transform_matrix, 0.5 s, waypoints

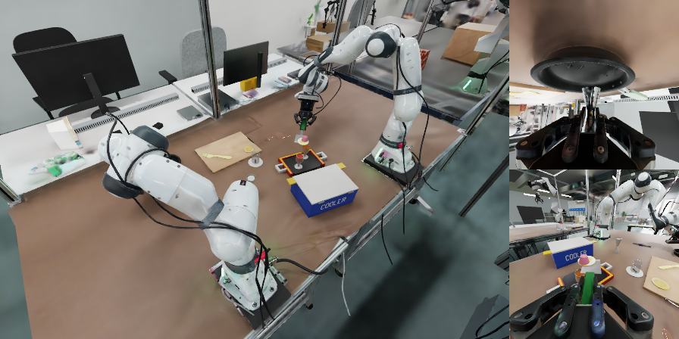R 376 -218 149, -55 75 -37, 81 59 0, 20. L 758 470 84, 59 -71 -39, 77 64 0, 21. Camera -352 753 964, 55 -46 -70, -64 -77 0
right matrix: -0.224 0.806 -0.548 0.376 0.297 0.592 0.749 -0.218 0.928 0.005 -0.372 0.149; gripper: 0.020
left matrix: -0.247 0.768 0.591 0.758 0.302 0.640 -0.707 0.470 -0.921 0.004 -0.390 0.084; gripper: 0.021

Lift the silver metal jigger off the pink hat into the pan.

right matrix: -0.222 0.806 -0.548 0.376 0.298 0.591 0.749 -0.218 0.928 0.002 -0.372 0.149; gripper: 0.000
left matrix: -0.245 0.776 0.581 0.754 0.313 0.630 -0.711 0.462 -0.918 0.007 -0.397 0.060; gripper: 0.000
